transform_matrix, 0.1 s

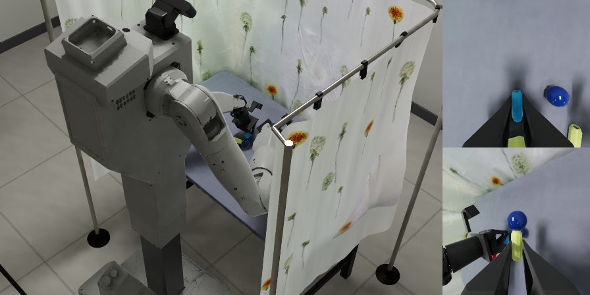R 589 -84 103, 57 47 -67, 0 -82 -57, 18. L 609 30 21, 34 -11 -94, -1 -99 11, 18. Base. Head 0 57. Camera -998 -1182 1989, 53 45 -72, 65 -76 0
right matrix: 0.820 0.000 0.573 0.589 -0.329 -0.818 0.471 -0.084 0.469 -0.575 -0.671 0.103; gripper: 0.018
left matrix: 0.942 -0.006 0.336 0.609 0.032 -0.994 -0.108 0.030 0.335 0.112 -0.936 0.021; gripper: 0.018
base: 0.000 0.000 0.000
head: 0.000 0.994

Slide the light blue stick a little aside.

right matrix: 0.820 0.000 0.572 0.589 -0.329 -0.817 0.473 -0.084 0.468 -0.576 -0.670 0.103; gripper: 0.003
left matrix: 0.942 -0.003 0.335 0.614 0.036 -0.993 -0.112 0.033 0.334 0.117 -0.935 0.020; gripper: 0.011
head: 0.000 0.993
